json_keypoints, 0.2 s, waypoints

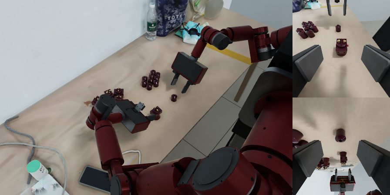R 396 -87 79, 9 49 -87, -98 18 0, 58. L 423 134 91, -18 -82 -55, -98 22 0, 67. Camera 77 584 895, 38 -50 -78, -79 -61 0
{"right": {"points": [385.3, -146.1, 182.8, 434.3, -94.4, 78.6, 357.5, -80.2, 78.8]}, "left": {"points": [445.2, 232.3, 156.5, 381.0, 143.7, 90.8, 465.9, 125.0, 90.6]}}

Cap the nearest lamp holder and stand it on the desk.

{"right": {"points": [385.0, -146.2, 182.7, 432.2, -94.1, 78.6, 359.2, -80.6, 78.8]}, "left": {"points": [445.2, 232.2, 156.6, 383.0, 143.3, 90.7, 463.9, 125.4, 90.6]}}
